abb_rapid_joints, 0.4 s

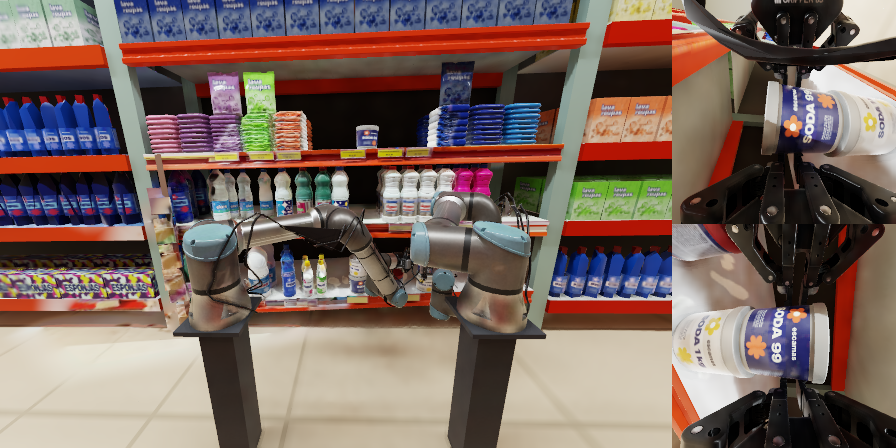R joints 63 -5 120 -282 -82 91, 557 -444 -221, 92 -32 -21, 19 -10 98, 16. L joints 34 -1 57 -226 -90 -95, 622 -344 -217, 55 -81 -19, -18 11 -98, 15. Camera -559 14 277, 97 4 -25, 4 -100 -2
T_ROB_R: MoveAbsJ [63.0,-5.4,119.9,-282.4,-82.4,90.6], vmax, fine, tool0;
T_ROB_R: g_MoveTo 15.8;
T_ROB_L: MoveAbsJ [33.7,-0.8,57.4,-225.7,-89.6,-95.2], vmax, fine, tool0;
T_ROB_L: g_MoveTo 14.9;

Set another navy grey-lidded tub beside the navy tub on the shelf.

T_ROB_R: MoveAbsJ [64.3,-6.4,121.4,-282.9,-83.6,90.9], vmax, fine, tool0;
T_ROB_R: g_MoveTo 15.1;
T_ROB_L: MoveAbsJ [33.4,-2.4,60.3,-227.0,-89.9,-95.2], vmax, fine, tool0;
T_ROB_L: g_MoveTo 15.5;
